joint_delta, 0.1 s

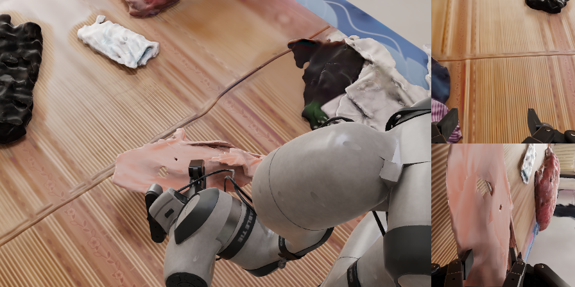R joints 19 -14 13 -166 -90 127 53, 401 -247 143, 67 -55 -49, 44 -25 87, 51. L joints 7 -64 4 -163 -2 127 10, 346 342 346, 46 0 -89, -1 -100 0, 89. Camera -33 40 1059, 44 -33 -84, -60 -80 0

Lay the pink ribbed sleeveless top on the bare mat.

R530510534501478504545484
